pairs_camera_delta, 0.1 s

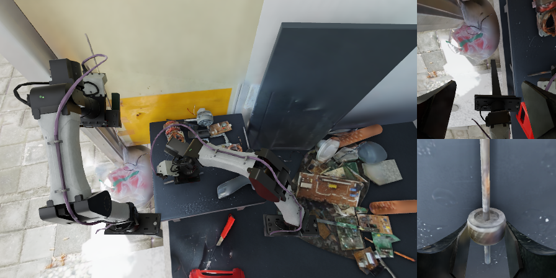R -77 157 908, -31 53 79, -25 -85 47, 43. L -333 -49 695, -3 0 100, 100 0 3, 87. Camera 1255, 2 -46 -89

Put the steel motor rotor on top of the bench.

R: position x=-8 y=-5 z=+5 rotation rx=+0.6 ry=-3.6 rz=+0.6 grip=-43 | L: position x=+0 y=+0 z=+0
